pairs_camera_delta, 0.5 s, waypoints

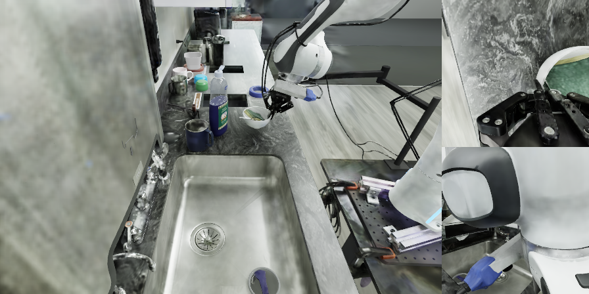R 204 -128 987, -27 74 61, -96 -27 -10, 4. Camera 736, 0 -78 -62

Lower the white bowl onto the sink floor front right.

position x=-47 y=+91 z=-143 rotation rx=+0.2 ry=-20.3 rz=-15.7 grip=-4
